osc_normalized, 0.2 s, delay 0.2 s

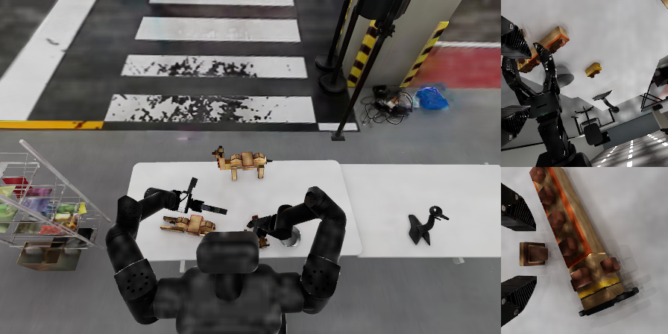R 370 -65 39, 15 48 -87, -96 28 -1, 55. L 428 50 188, -12 -94 -33, -42 -25 87, 58. Camera -94 -38 1429, 53 -4 -85, -4 -100 2

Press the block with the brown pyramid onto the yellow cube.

[0.004, 0.012, -0.038, 0.000, 0.000, 0.000, -0.15, 0.000, 0.000, 0.000, 0.000, 0.000, 0.000, -0.21]
